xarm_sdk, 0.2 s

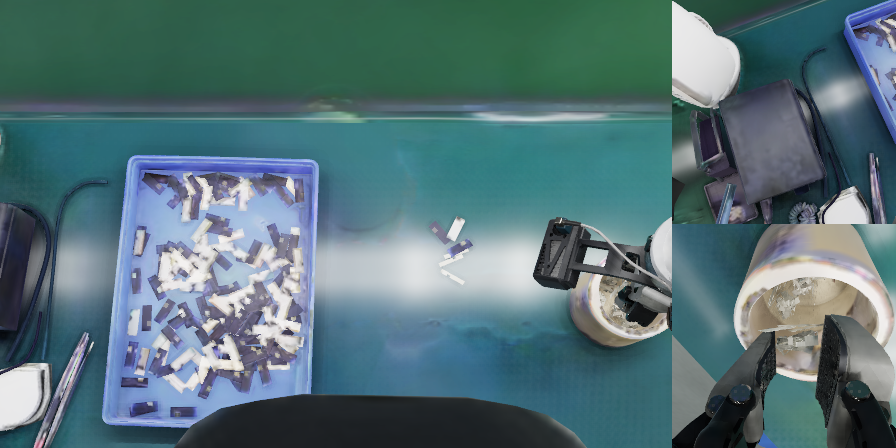R 332 -328 129, 0 0 -100, 94 -33 0, 23. L 354 449 293, 76 -31 -57, -37 -93 2, 120. Camera 181 0 984, 26 0 -97, 0 -100 0
right.set_servo_cartesian([332.0, -328.5, 129.4, 179.9, -0.1, 70.9])
right.set_gripper_position(162)
left.set_servo_cartesian([354.4, 448.9, 292.5, 178.5, -55.0, -20.6])
left.set_gripper_position(850)

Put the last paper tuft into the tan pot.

right.set_servo_cartesian([328.5, -348.8, 99.1, 179.8, -0.2, 74.3])
right.set_gripper_position(0)
